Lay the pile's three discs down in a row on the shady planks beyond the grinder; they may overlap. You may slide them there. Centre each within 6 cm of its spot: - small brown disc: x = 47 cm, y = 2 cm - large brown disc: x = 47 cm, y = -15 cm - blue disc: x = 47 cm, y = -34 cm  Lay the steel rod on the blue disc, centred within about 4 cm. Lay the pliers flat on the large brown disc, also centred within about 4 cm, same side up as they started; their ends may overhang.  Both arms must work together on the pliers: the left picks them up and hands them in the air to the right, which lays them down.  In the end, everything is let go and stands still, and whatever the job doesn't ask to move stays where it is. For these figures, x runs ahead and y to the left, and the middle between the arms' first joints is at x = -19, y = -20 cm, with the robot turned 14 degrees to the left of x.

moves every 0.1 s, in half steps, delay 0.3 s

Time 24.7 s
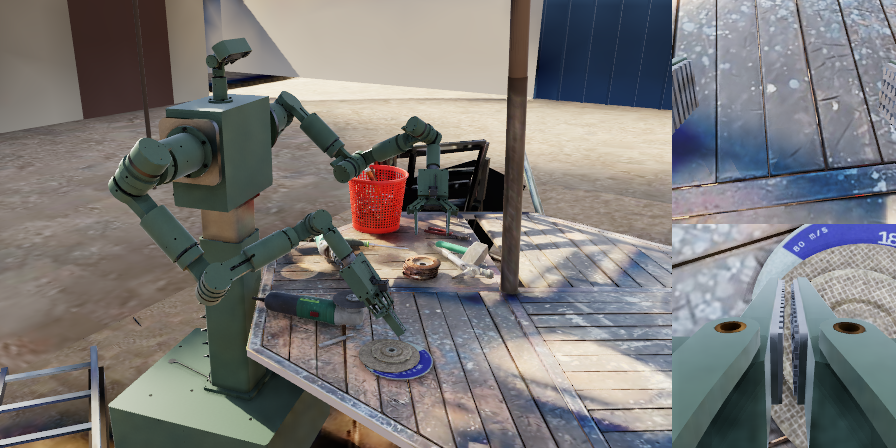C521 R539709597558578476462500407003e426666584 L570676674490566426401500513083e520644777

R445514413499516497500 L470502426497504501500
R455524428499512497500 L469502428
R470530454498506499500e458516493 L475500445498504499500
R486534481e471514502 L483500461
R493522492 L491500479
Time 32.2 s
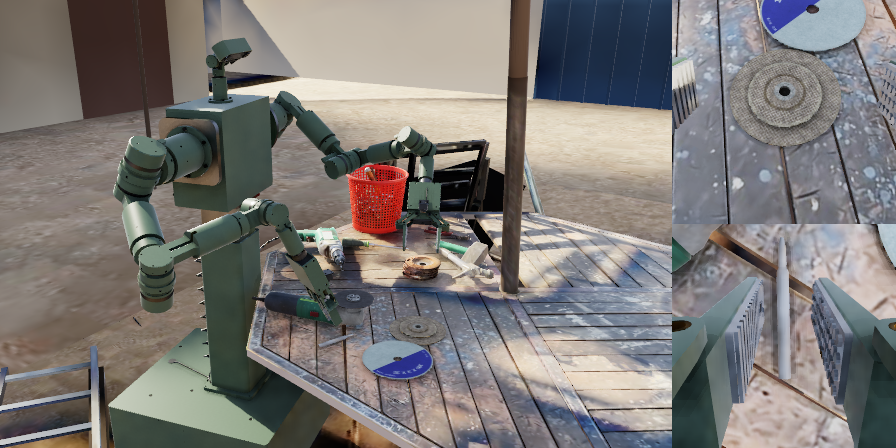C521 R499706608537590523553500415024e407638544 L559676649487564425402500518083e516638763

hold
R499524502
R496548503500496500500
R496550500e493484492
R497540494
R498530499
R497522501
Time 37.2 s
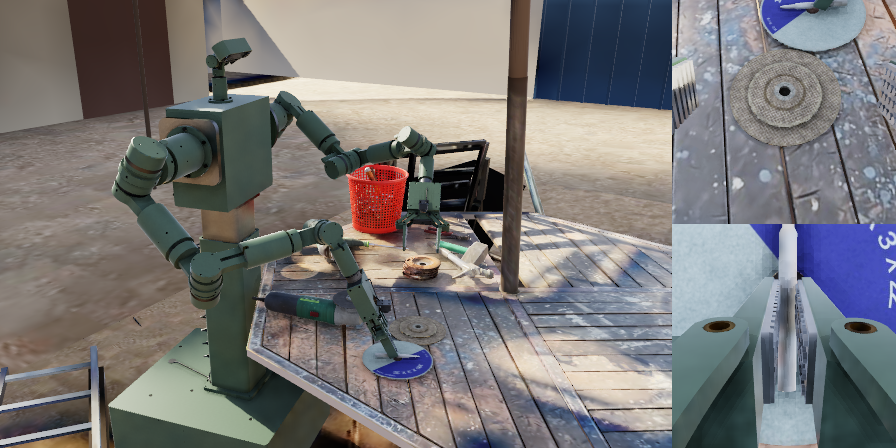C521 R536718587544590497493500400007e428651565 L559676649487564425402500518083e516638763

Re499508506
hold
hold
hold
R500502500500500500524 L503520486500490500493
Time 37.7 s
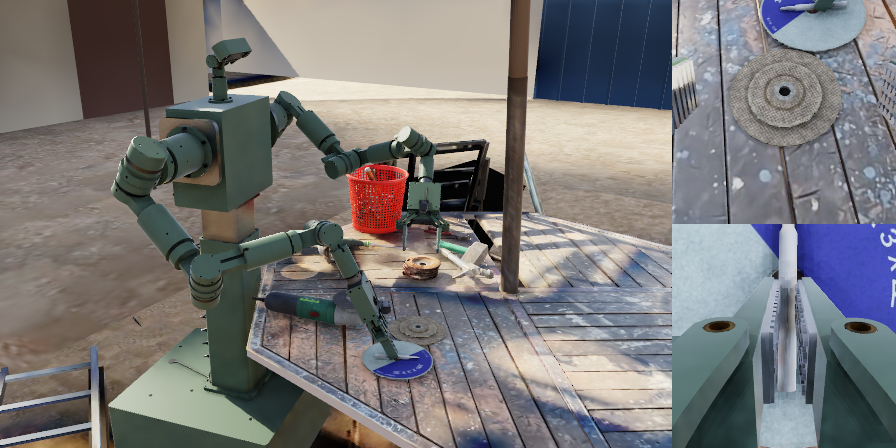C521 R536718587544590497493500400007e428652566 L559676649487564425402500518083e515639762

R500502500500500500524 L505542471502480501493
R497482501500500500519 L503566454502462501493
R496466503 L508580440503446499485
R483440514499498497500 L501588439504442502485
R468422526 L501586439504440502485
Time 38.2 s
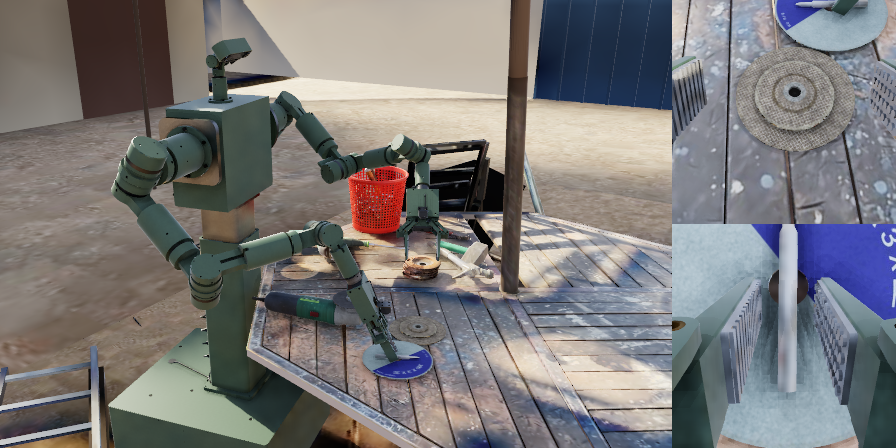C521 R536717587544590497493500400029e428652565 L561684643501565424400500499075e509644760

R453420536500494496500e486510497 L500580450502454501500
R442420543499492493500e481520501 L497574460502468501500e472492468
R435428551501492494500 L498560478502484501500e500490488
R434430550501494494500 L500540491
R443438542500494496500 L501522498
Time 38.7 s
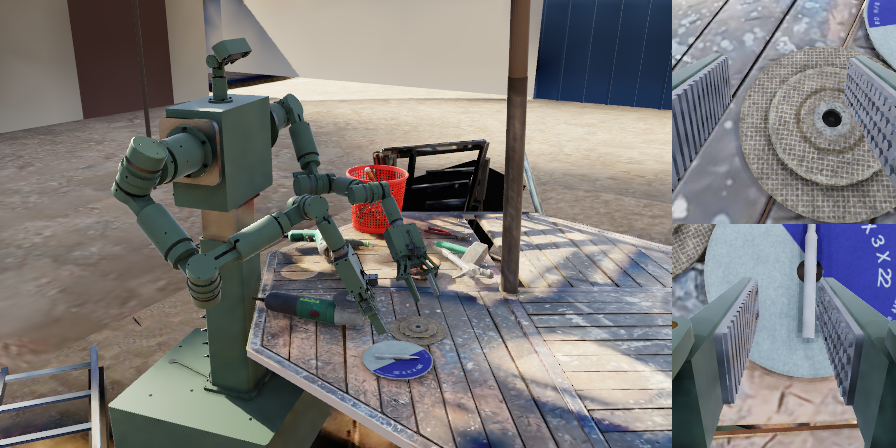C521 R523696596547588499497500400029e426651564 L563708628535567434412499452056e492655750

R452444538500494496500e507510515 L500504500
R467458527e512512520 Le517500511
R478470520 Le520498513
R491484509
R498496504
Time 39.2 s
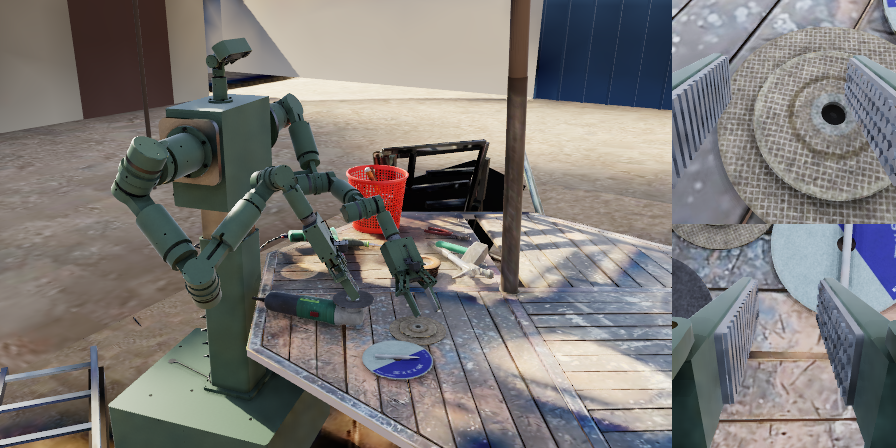C521 R510682606550587501501500400029e426653564 L563711628535567435412499452056e493653749

R500500500
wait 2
L503516499
L505530498
L504528500
L502522501
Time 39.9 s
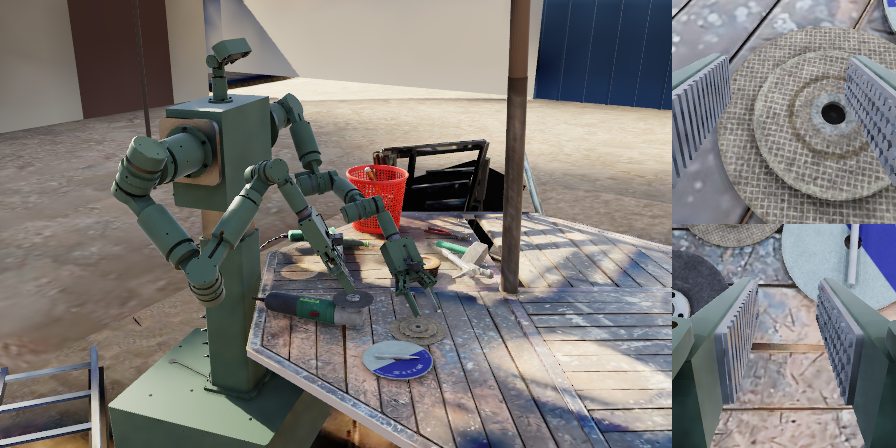C521 R510681607550587501501500400029e427653565 L563713627535567435412500452056e495653750

L500514500
L500510500e514496508
L500510500e516496509
L501510503
L499506502
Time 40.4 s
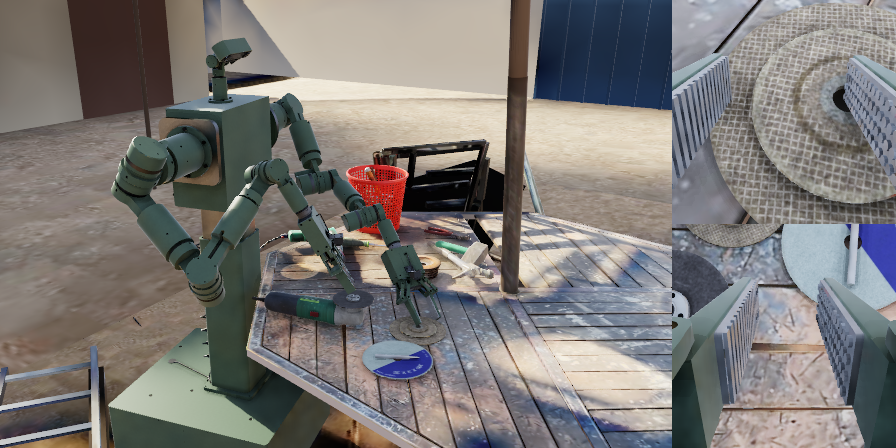C521 R510681607550587501501500400029e427653565 L564718627535567435412499452056e495652750

hold
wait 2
L500500500500500500493
L500500500500500500493
L500500500500500500485
L500500500500500500485
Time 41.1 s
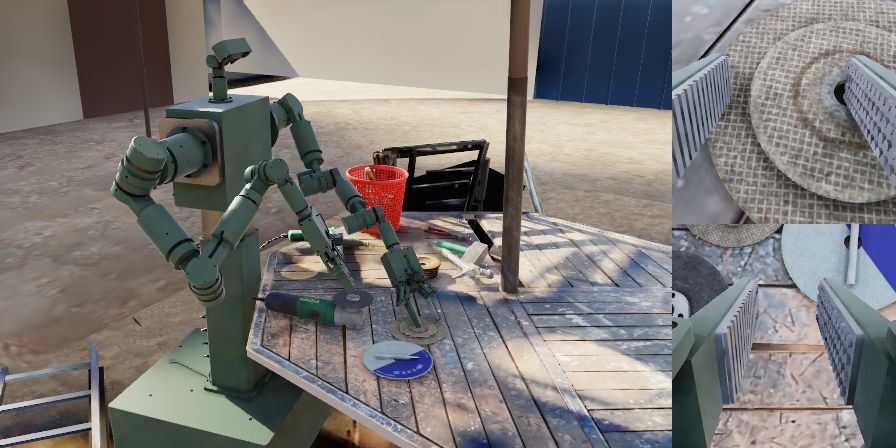C521 R510681607550587501501500400029e427653565 L564719627536567435412500452055e497651751

L500500500500500500488
L502502501501500498493
L502502501501500498494
L500500500500502500494
L508484511500502500504
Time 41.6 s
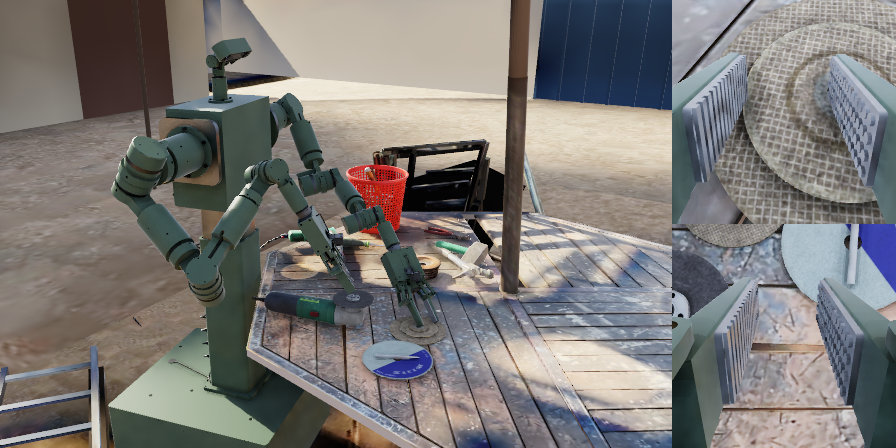C521 R510681607550587501501500400029e427653565 L564719627536567435412500452041e497652751

L516470525
L543468555
L565472586
L575486600
L578498602500498500490
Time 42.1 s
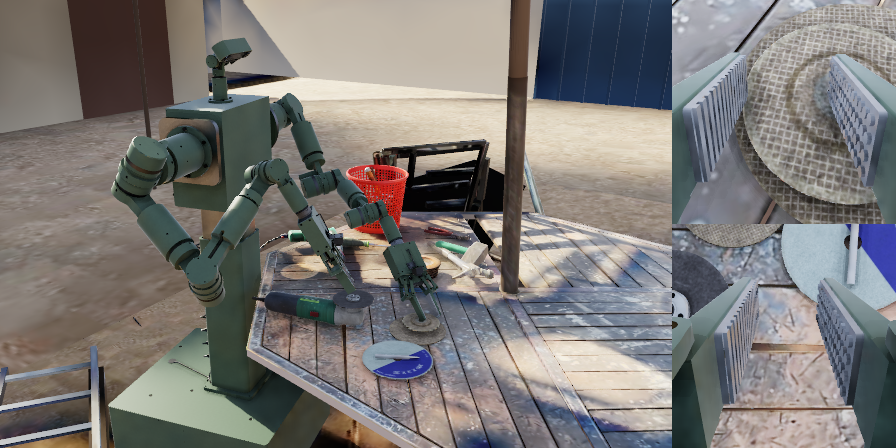C521 R510681607550587501501500400029e427653565 L568714634535567435412500453041e500654757

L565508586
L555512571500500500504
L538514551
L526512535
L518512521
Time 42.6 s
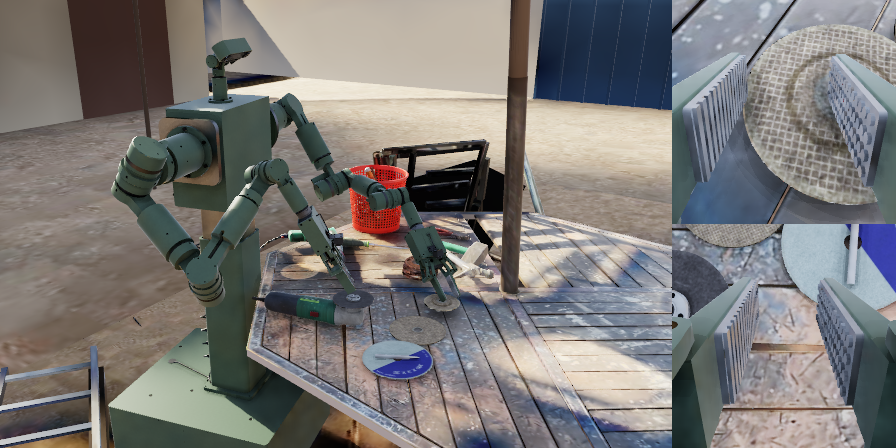C521 R510681607550587501501500400029e427653565 L587715659535567435412500453038e509658774

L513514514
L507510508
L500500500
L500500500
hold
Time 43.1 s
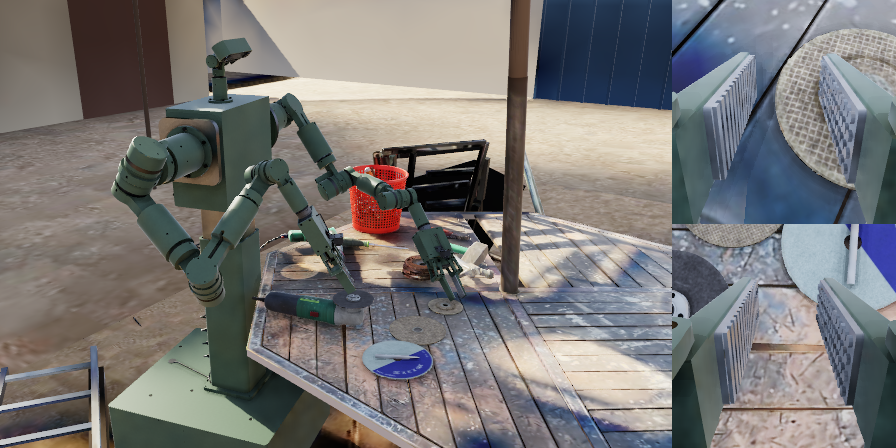C521 R510681607550587501501500400029e427653565 L591718664535567435412500452032e511658778

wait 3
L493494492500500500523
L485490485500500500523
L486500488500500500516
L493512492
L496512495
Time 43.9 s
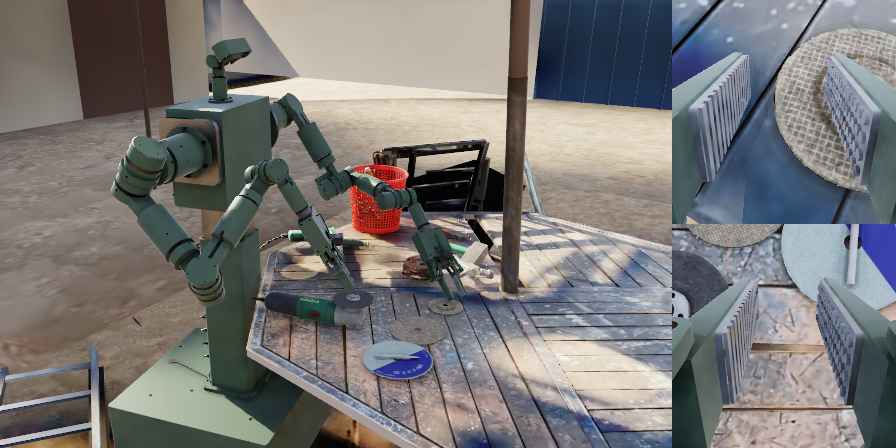C521 R510681607550587501501500400029e427653565 L589717662535567435412500452051e510659778

L498510499
L500510500
L500508500
L500504500
hold
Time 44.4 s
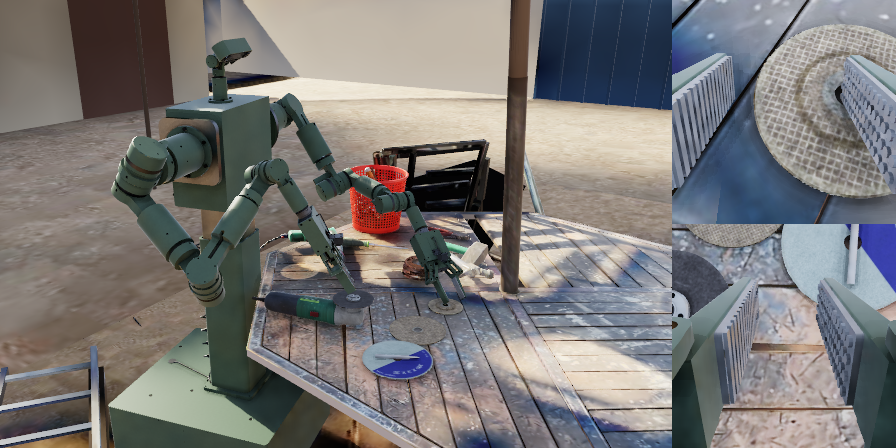C521 R510681607550587501501500400029e427653565 L588719661535567435412500452053e509659777

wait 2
L500500500500500500493
L500500500500500500493
L500500500500500500485
L500500500500500500487
L500500500500500500490
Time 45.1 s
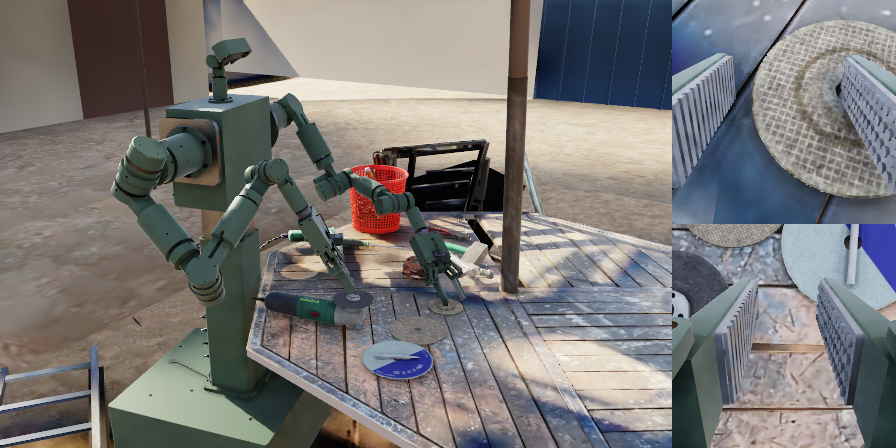C521 R510681607550587501501500400029e427653565 L588720661535567435412500452045e509659776

L500500500500500500492
L500500500500500500493
L500500500500500500493
L503488504
L504474505
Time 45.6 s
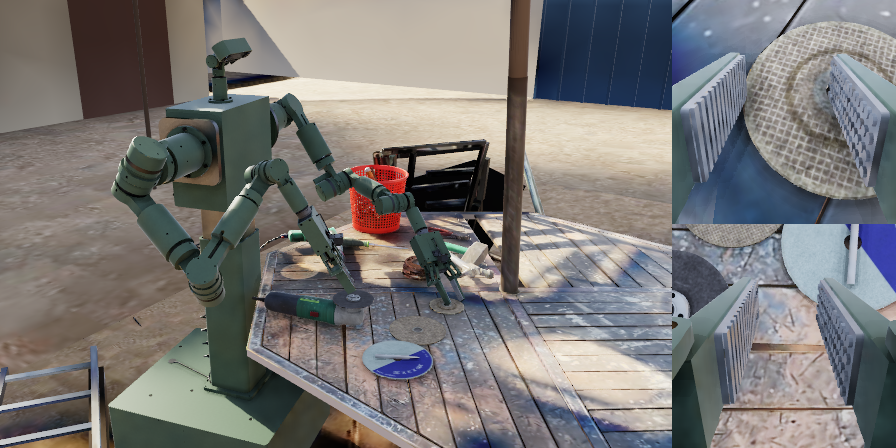C521 R510681607550587501501500400029e427653565 L588720661535567435412500452041e509659777

L510480510
L517492514
L512502511
L504508505
L502510501
L500508500
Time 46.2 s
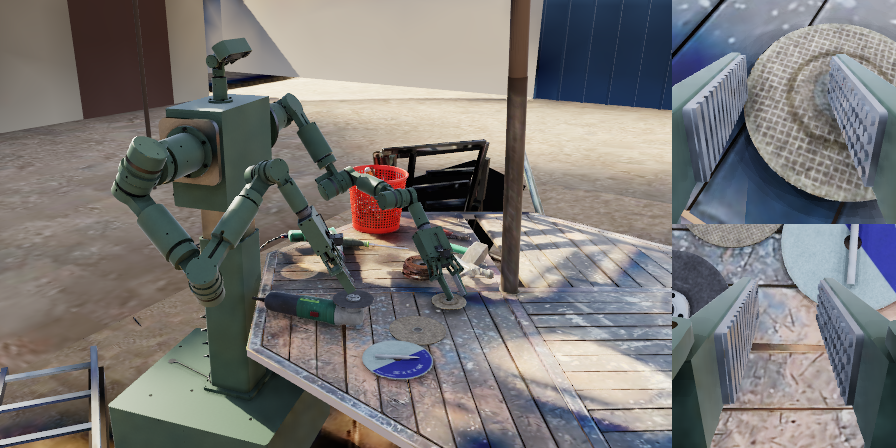C521 R510681607550587501501500400029e427653565 L591717664535567435412500452041e511658778

L500506500
L501508498
L499504497
hold
hold
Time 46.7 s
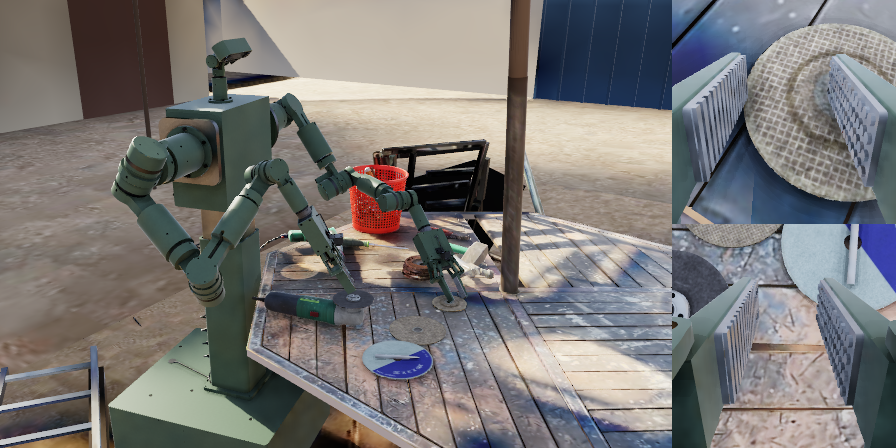C521 R510681607550587501501500400029e427653565 L591719664535567435412500452041e511659778

hold
L500500500500500500514
L500500500500500500513
L500500500500500500511
hold
hold
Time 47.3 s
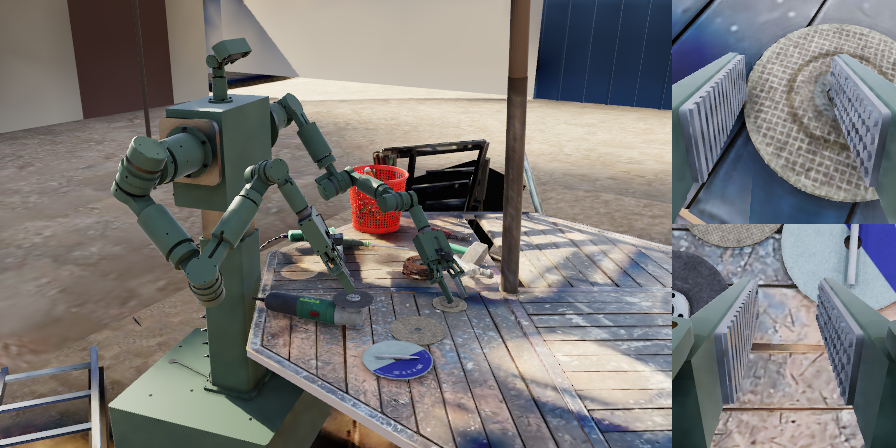C521 R510681607550587501501500400029e427653565 L591720664535567435412500452050e511659778

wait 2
L502480505502498501500
L503462511
L525442539514492508500
L544432570524486515500
L544428590522486514500
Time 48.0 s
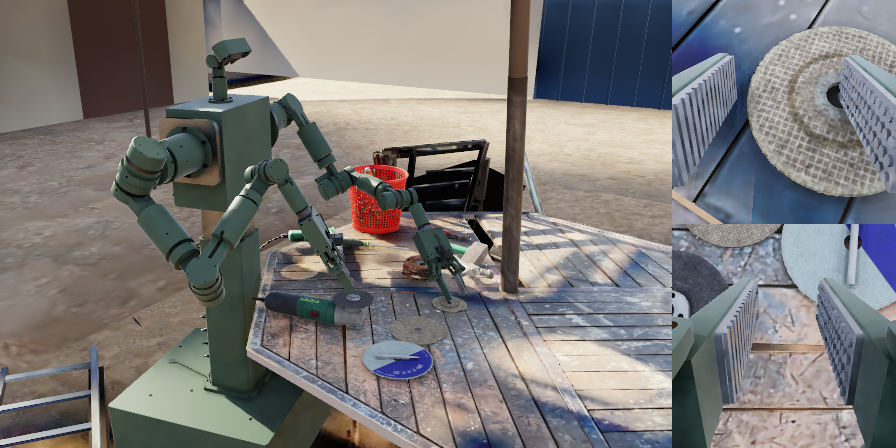C521 R510681607550587501501500400029e427653565 L592715667535570438413500451052e514655779

L534442605522486514500
L527452613520486513500
L523456615518488512500
L520464618518488512500
L518468622517488511500
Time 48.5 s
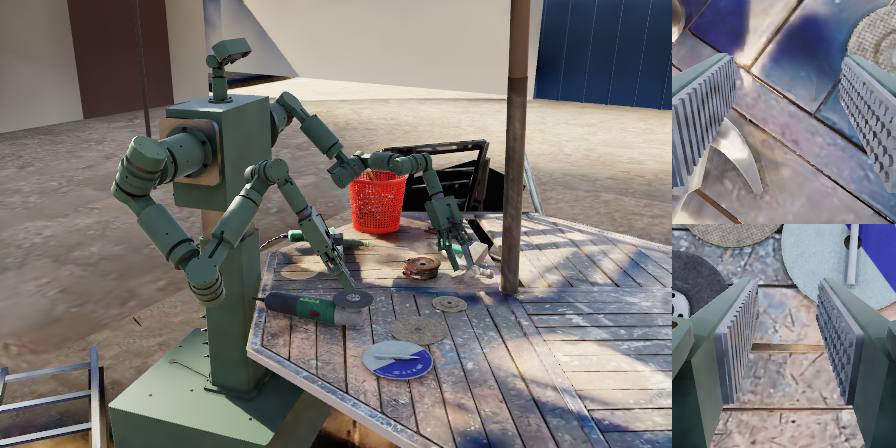C521 R510681607550587501501500400029e427653565 L600701691531585457419499441052e522643782

L515472622516488513500
L514476624515490515500
L511478625514490512500
L510480624514490512500e511478529
L506486622513490514500e509478525
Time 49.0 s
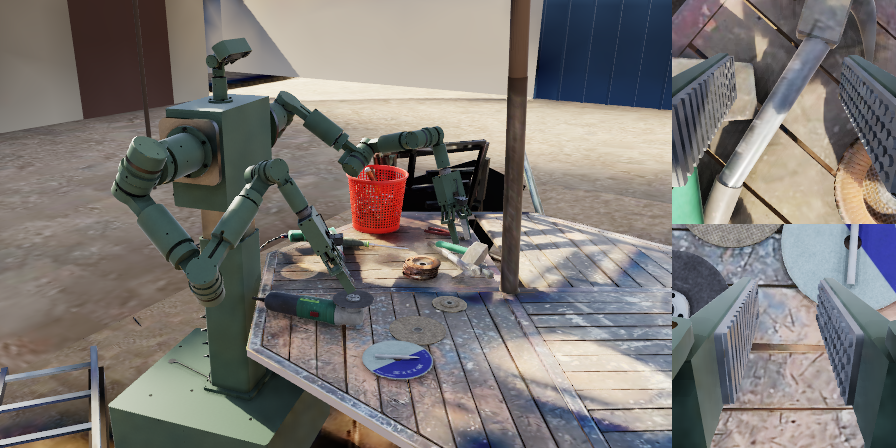C521 R510681607550587501501500400029e427653565 L603694725522594475426499433052e528634791

L503488623511490513500
L504490625512492511500
L503494627512492511500
L501498626509492509500
L500502625509492509500
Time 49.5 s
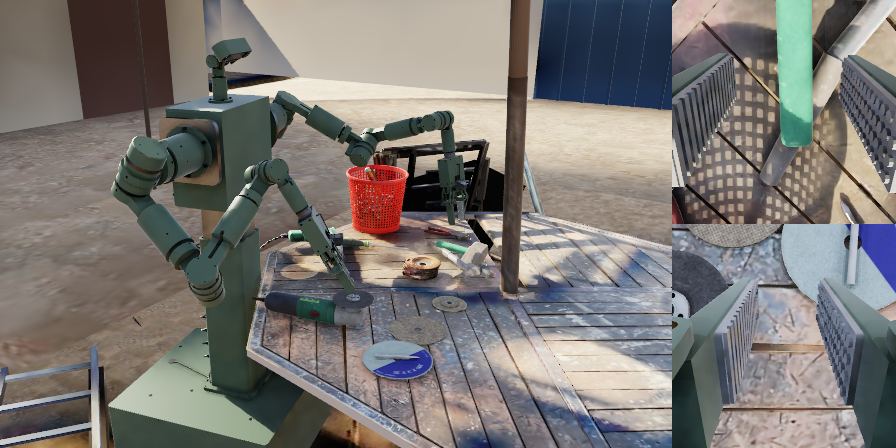C521 R510681607550587501501500400029e427653565 L604690762511599490433500426052e531628803

L497512626509492509500
L498516624507494508500
L493528608505496507500
L491536595504496505500
L489538562
